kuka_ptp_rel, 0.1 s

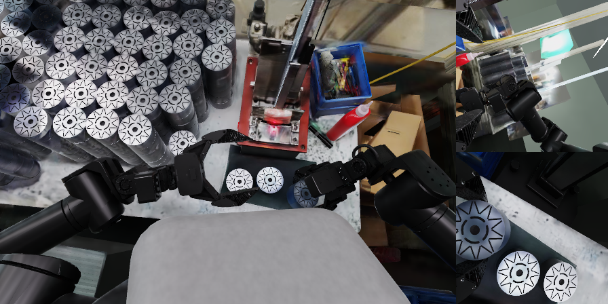R joints -25 -60 50 -120 10 14 78, 272 -163 59, -24 34 -91, 85 53 -3, 75. L joints 16 54 -24 -133 18 -16 -21, 282 -19 312, 29 -95 9, -89 -30 -33, 92. Camera 147 20 849, 26 5 -96, 18 -98 0

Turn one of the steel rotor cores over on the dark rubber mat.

R: PTP_REL {A1 0.58, A2 -0.33, A3 -1.41, A4 1.88, A5 -3.94, A6 -2.00, A7 -0.10}
R: GRIP(57.8)
L: PTP_REL {A1 -0.69, A2 -1.10, A3 -0.98, A4 1.40, A5 -0.83, A6 -1.13, A7 -0.94}
